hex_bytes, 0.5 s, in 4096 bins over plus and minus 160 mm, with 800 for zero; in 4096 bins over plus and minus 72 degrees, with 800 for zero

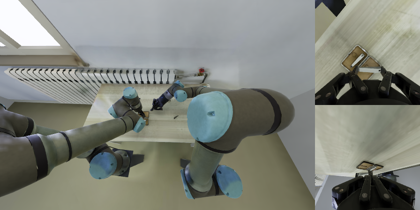R -74 703 337, -72 57 -40, 48 -1 -88, 0. L -176 727 312, 0 100 0, -65 0 76, 77. Camera 770, -3 88 48, 100 4 0

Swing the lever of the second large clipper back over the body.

A02AD53088048017F85089605CD82A8017FD41A404
